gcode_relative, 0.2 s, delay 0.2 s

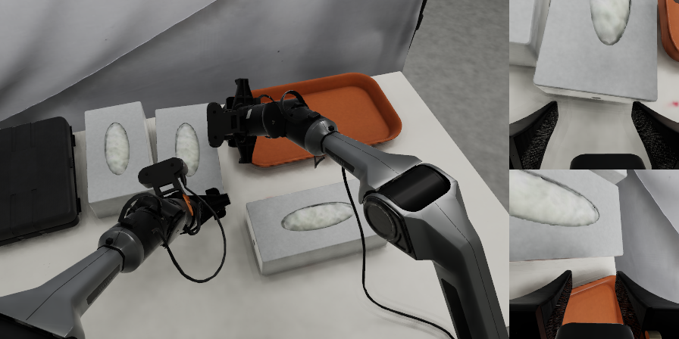R 606 -93 92, 66 32 -67, 74 -18 64, 46. L 444 19 50, 52 -19 -83, -2 -98 22, 82. Camera 29 18 733, 56 -17 -81, -28 -96 0

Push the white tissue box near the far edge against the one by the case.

T1 G91 G1 X9.2 Y-0.6 Z-4.0 A1.0 B-1.8 C-0.5 S45.8
T2 G91 G1 X17.1 Y-2.1 Z0.7 A0.1 B0.1 C0.2 S82.9
